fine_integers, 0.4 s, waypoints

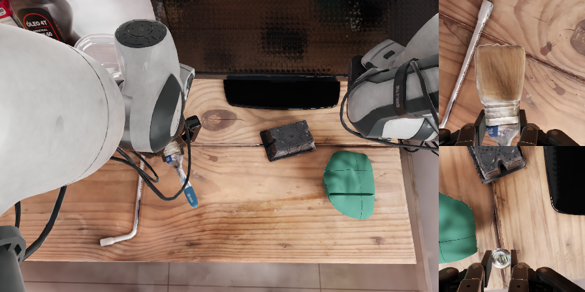R 460 -386 115, -1 -1 -100, 99 -13 0, 24. L 391 47 115, -17 0 -98, 40 -91 -7, 39. Camera 153 -60 884, 31 1 -95, 1 -100 0
46027,-38554,11509,23640,20677,-119,2402,39099,4684,11500,-30316,-6430,2651,3856

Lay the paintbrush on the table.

46031,-38546,11513,23628,20696,-132,0,36840,-847,6326,-31740,-1894,3383,1
